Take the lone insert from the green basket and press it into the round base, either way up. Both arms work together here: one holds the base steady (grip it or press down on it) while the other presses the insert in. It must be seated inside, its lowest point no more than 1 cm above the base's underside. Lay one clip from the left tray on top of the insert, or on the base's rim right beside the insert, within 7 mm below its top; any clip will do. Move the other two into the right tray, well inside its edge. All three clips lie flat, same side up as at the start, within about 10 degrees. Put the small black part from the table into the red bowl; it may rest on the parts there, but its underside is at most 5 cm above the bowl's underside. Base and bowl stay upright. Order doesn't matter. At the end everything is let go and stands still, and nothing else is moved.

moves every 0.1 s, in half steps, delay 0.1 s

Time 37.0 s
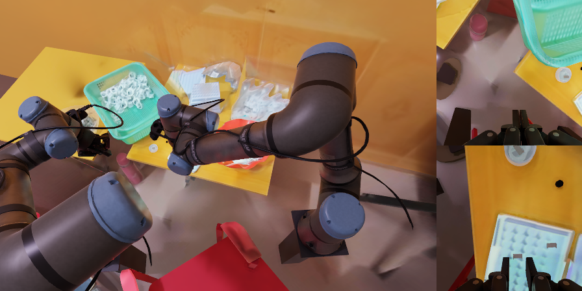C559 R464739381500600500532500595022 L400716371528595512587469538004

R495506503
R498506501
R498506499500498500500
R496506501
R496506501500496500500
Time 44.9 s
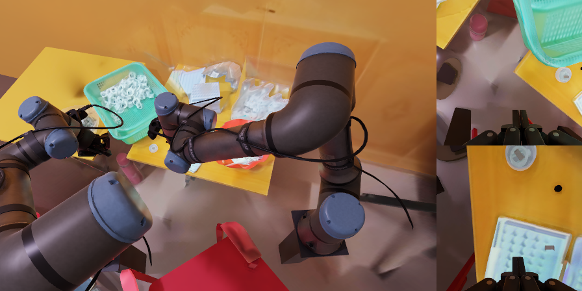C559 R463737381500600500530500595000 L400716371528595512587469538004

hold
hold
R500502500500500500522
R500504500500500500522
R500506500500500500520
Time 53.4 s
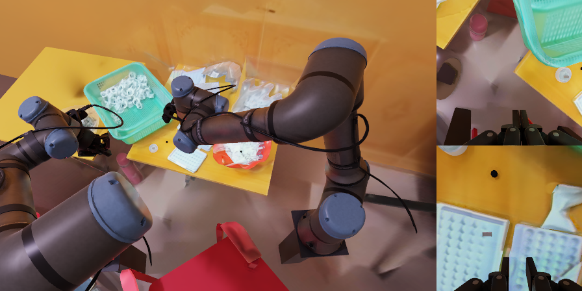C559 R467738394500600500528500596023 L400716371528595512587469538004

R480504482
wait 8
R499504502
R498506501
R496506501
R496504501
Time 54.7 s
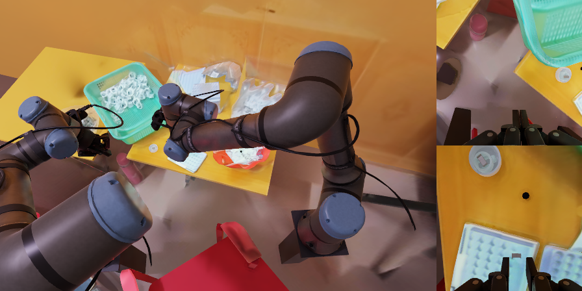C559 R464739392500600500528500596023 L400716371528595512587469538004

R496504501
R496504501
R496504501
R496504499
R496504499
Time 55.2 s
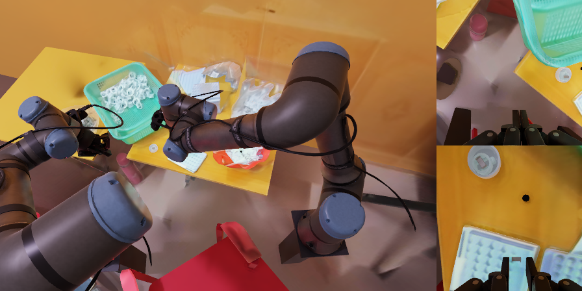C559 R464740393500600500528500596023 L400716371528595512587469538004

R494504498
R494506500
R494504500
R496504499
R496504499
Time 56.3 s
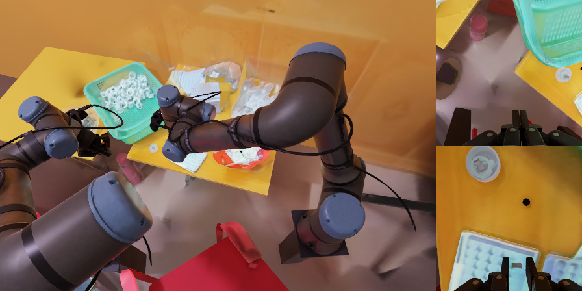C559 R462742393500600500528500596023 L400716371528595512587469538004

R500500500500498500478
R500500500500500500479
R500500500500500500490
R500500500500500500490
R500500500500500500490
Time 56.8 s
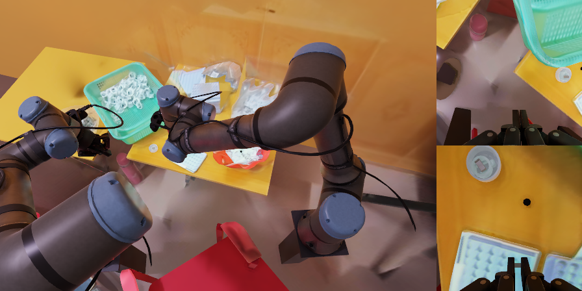C559 R462742393500600500527500596011 L400716371528595512587469538004

R500488500
R500476500
R500474500
R500484500
R500494500
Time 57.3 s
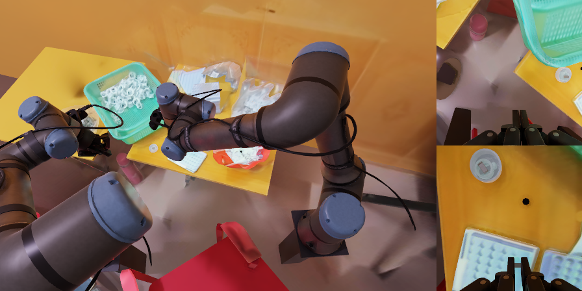C559 R463738393500600500528500596011 L400716371528595512587469538004

hold
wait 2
R521502530500514500490
R566508586500544500490
R587512608500556500490
R561512568500538500490
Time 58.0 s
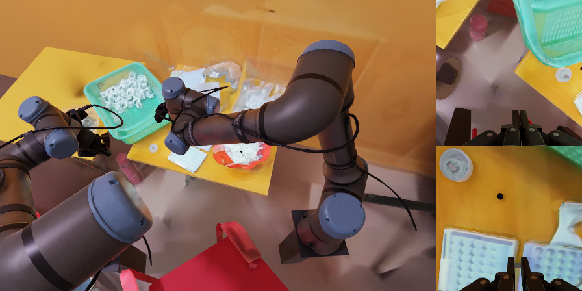C559 R471739405500600500547500588011 L400716371528595512587469538004

R520508518500510500490
R502504501
hold
hold
R502504501
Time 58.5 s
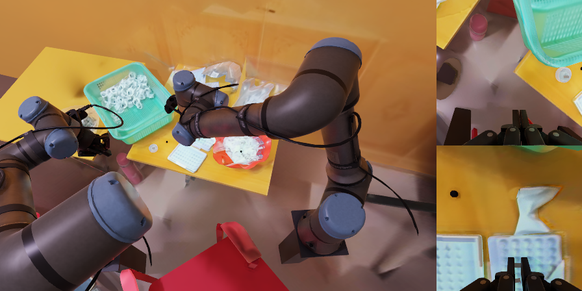C559 R474740407500600500551500586011 L400716371528595512587469538004

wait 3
R502502501
R502504501
R500506500
R500506500
R500506500
R500506500
R500506500
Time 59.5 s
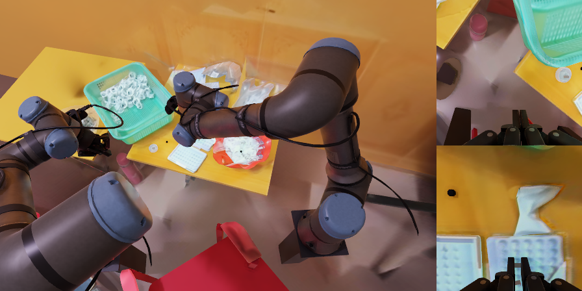C559 R474741407500600500551500586011 L400716371528595512587469538004

R500506500
hold
hold
hold
hold
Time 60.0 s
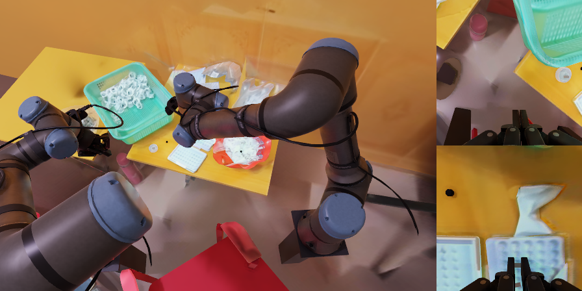C559 R474742407500600500551500586011 L400716371528595512587469538004

R500500500500500500514
R500498500500500500512
R500498500500500500512
hold
R500484500
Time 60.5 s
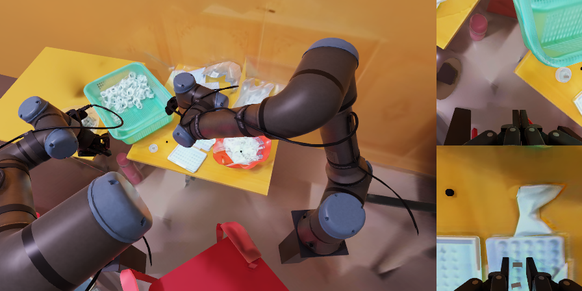C559 R474742407500600500551500586023 L400716371528595512587469538004

R500472500
R498474501
R498488501
hold
hold
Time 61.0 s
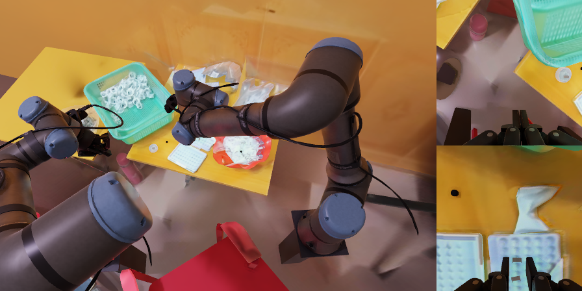C559 R474738407500600500551500586023 L400716371528595512587469538004

hold
R464498495500498500500
R388500477500492500500
R324504455500484500500
R337508451500484500500
R415506471500492500500
R478506490
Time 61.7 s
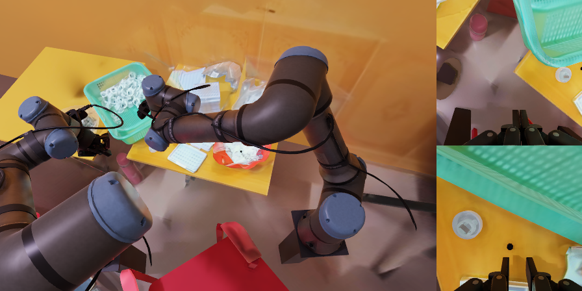C559 R447738400500600500544500590023 L400716371528595512587469538004

R501504498
hold
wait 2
R500506500
R498508499
R496510501
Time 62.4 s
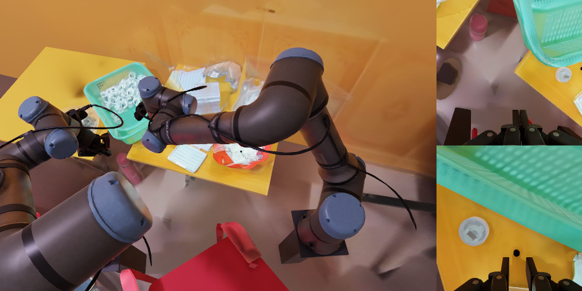C559 R447739400500600500544500590023 L400716371528595512587469538004

R496510501
R496508501
R496506501
R496506501
R496506501
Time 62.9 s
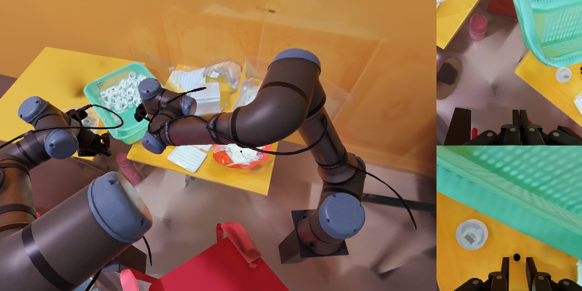C559 R446741400500600500544500590023 L400716371528595512587469538004

R496506501
R496504501
R496504501
R498504501
R498504501
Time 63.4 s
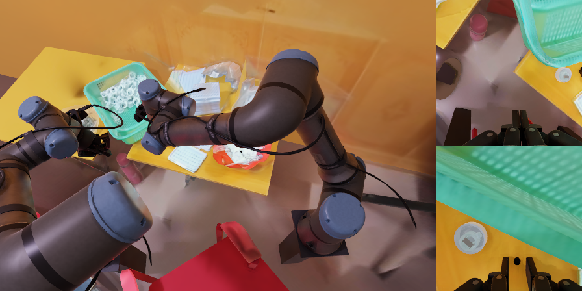C559 R445743400500600500544500590023 L400716371528595512587469538004

R498504501
R496504501
R496506501
R496504501
R498504501
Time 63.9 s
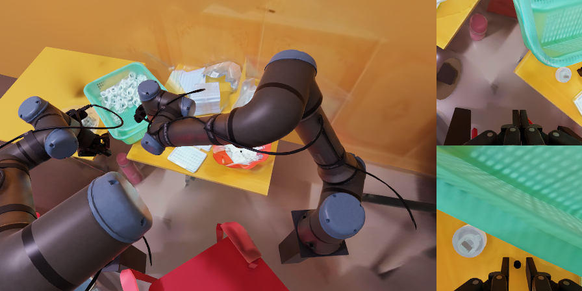C559 R445744401500600500544500590023 L400716371528595512587469538004

hold
hold
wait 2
R500498500500500500478
R500498500500500500478
R500500500500500500479
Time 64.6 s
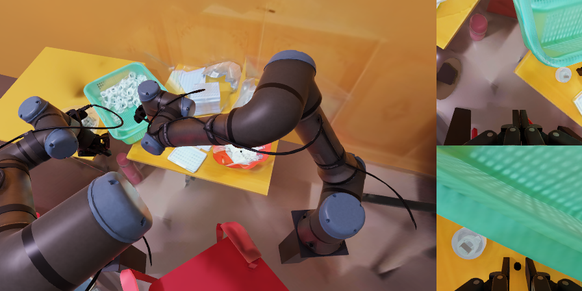C559 R445744401500600500544500590007 L400716371528595512587469538004

R500500500500500500493
R500498500500500500493
R500498500500500500493
R500486500
R500476500
R500464500
R500474500
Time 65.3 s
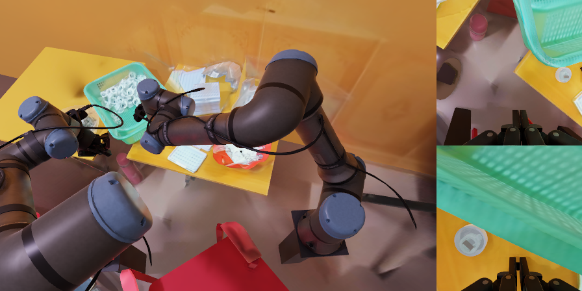C559 R445741401500600500544500590007 L400716371528595512587469538004

R498484499
R498496499
R500496500
hold
hold
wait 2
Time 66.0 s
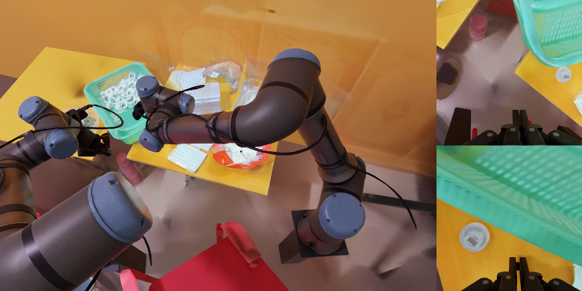C559 R445739401500600500544500590007 L400716371528595512587469538004

R535472499500508500493
R603426494500522500493
R633408492500528500493
R586442494500518500493
R525484498500506500493
R500502500
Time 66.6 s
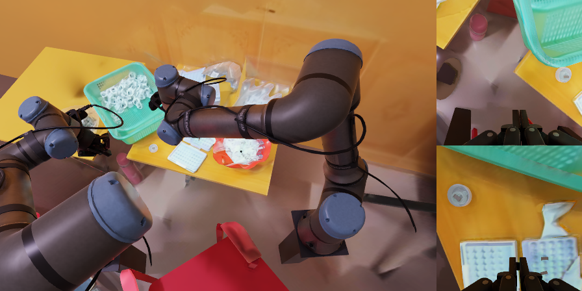C559 R462726399500600500555500583007 L400716371528595512587469538004

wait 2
R522504502500504500493
R579512504500510500493
R654522506500518500493
R706528497500526500493
R721534484500528500493
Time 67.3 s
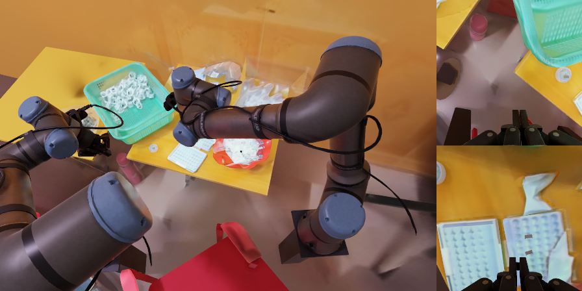C559 R480729400500600500561500579007 L400716371528595512587469538004

R697534474500524500493
R639524477500516500493
R561510487500508500493
R515502498
hold
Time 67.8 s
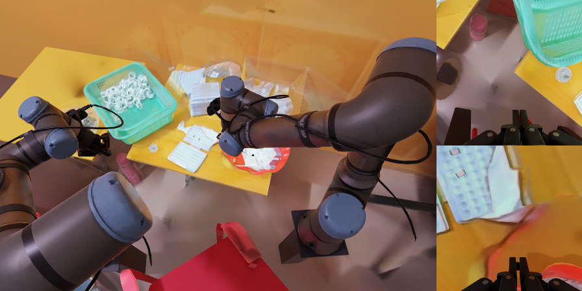C559 R513735396500600500572500569007 L400716371528595512587469538004

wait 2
R500502500
R500504500
R500506500
R500506500
R502506501
R502506501
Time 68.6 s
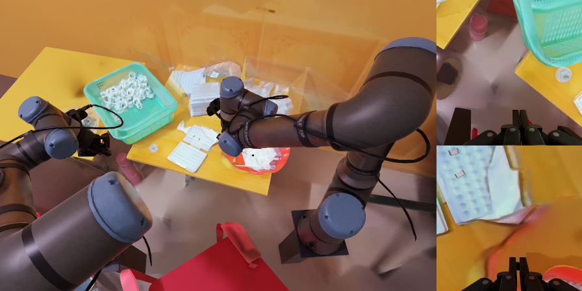C559 R513736396500600500572500569007 L400716371528595512587469538004

R500508500
R501508498
R501504498
hold
hold
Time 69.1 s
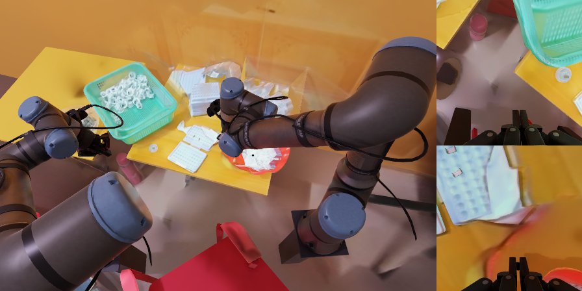C559 R513737396500600500572500569007 L400716371528595512587469538004

hold
R500500500500500500514
R500500500500500500513
R500498500500500500513
hold
R500486500
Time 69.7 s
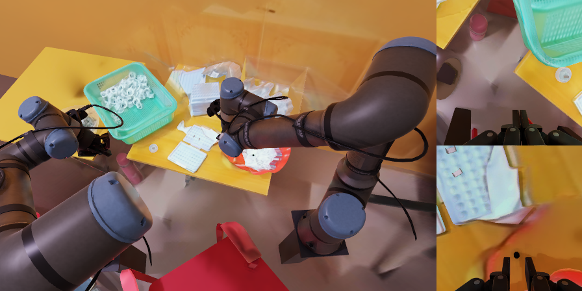C559 R513737396500600500572500569021 L400716371528595512587469538004

R498474499
R498464499
R498466499
R499466502
R499466502
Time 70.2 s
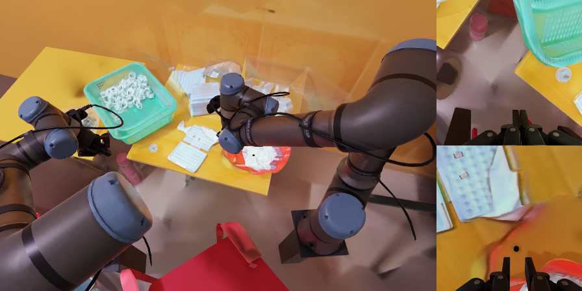C559 R513730396500600500572500569021 L400716371528595512587469538004

R499466502
R500468500
R500480500
R500492500
hold
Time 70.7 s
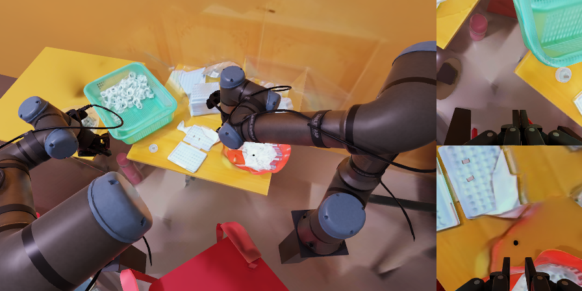C559 R513725396500600500572500569021 L400716371528595512587469538004

hold
R498502501499498498500
R490510506492492490500
R483522508485486477500
R479532511478480467500
R477536508473476460500
R477536508470474459500
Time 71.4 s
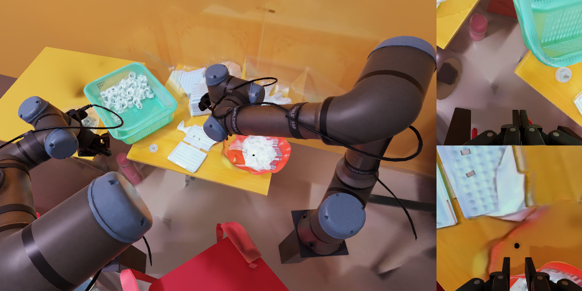C559 R510730397519597488564497577021 L400716371528595512587469538004

R480534505468474458500
R484528504468476463500
R489522503475482471500
R493514502484488483500
R498506501494496492500
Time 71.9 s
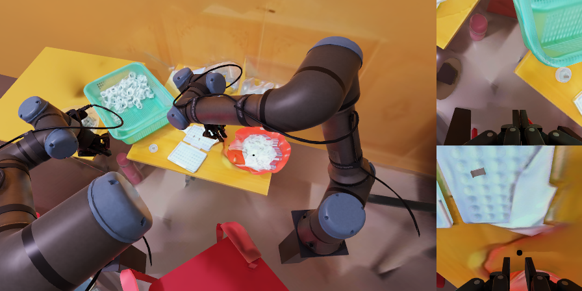C559 R506735398545585474550499587021 L400716371528595512587469538004

hold
hold
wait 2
R507506498
R512512495
R516516494
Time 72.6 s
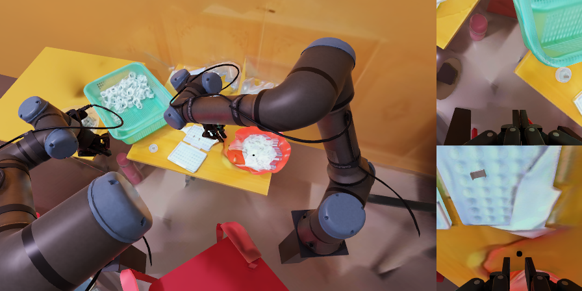C559 R507737398548584473549500587021 L400716371528595512587469538004

R514512495
R513510497
R513508497
R513506499
R511506499
